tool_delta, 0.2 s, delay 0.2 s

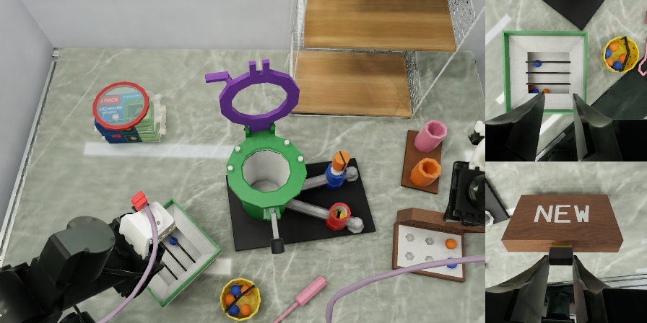R 370 721 229, 6 95 30, 98 0 -20, 26. L -167 665 146, 51 71 49, 70 0 -72, 31. Camera 869, -3 90 43, 100 3 0

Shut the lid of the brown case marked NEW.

R422502523500497500498 L500500500500500500499
